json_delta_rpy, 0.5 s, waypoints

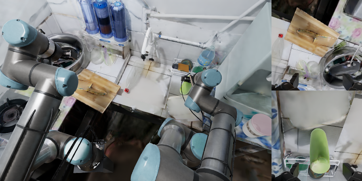R 381 -331 202, 52 -12 -85, 21 98 -1, 87. L 378 348 421, 47 1 -88, 2 100 3, 88. Camera -136 36 986, 51 -3 -86, -4 -100 1

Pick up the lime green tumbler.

{"right": {"position": {"x": 42.4, "y": -8.4, "z": -66.8}}}
